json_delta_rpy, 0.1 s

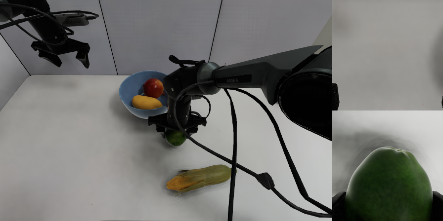R 325 -52 39, 5 1 -100, 0 -100 -1, 66. L 512 289 171, 24 -1 -97, -5 -100 0, 89. Camera 10 -22 521, 65 0 -76, 1 -100 0

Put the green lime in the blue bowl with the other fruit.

{"right": {"position": {"x": 0.4, "y": 0.0, "z": 9.6}, "rotation": {"roll": 0.1, "pitch": -0.2, "yaw": 0.2}, "grip": 0.45}, "left": {"grip": 0.88}}
